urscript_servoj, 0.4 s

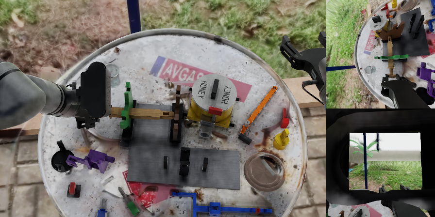R joints 24 122 -66 -122 -158 -68 170, 525 -222 254, 96 16 -25, 17 -99 2, 66. L joints -44 -75 113 88 115 70 -132, 464 205 61, 42 -18 -89, -90 2 -43, 36. Camera 12 29 846, 51 2 -86, 4 -100 0
servoj([0.4255, 2.1314, -1.1462, -2.1330, -2.7522, -1.1885, 2.9697]) # right
rq_move(0) # right
servoj([-0.7666, -1.3004, 1.9690, 1.5349, 2.0092, 1.2300, -2.2987]) # left
rq_move(114) # left

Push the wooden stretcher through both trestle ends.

servoj([-0.7895, -1.3206, 1.9798, 1.5428, 2.0346, 1.2437, -2.3355]) # left
rq_move(255) # left
